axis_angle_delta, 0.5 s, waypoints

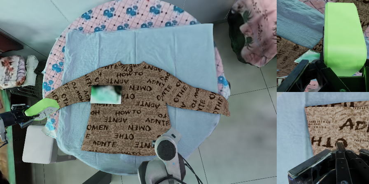R 369 -225 80, 0 0 -100, -6 100 0, 0. L 519 496 166, 37 -52 -77, 80 61 -3, 55. Camera 454 -192 1087, 19 11 -98, 2 -99 -11

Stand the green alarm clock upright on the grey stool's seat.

right position: 0.0 0.0 0.0; gripper: 0.0
left position: -14.1 18.5 0.2; rotation: 0.03 -0.06 1.00 21.7; gripper: 1.5
